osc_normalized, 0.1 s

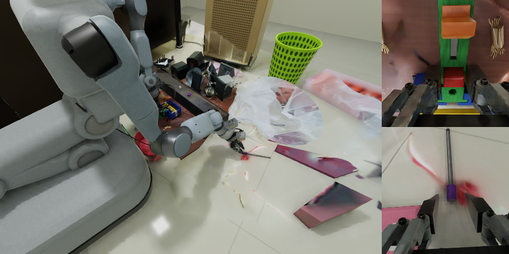R 528 -372 17, 42 -51 -75, -77 -64 0, 37. L 318 169 33, 17 1 -99, -6 100 0, 26. Camera -97 -660 893, 43 53 -74, 77 -63 0

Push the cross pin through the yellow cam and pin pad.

[0.005, -0.012, -0.015, 0.000, 0.000, 0.000, 0.28, 0.000, 0.000, 0.000, 0.000, 0.000, 0.000, 1.00]
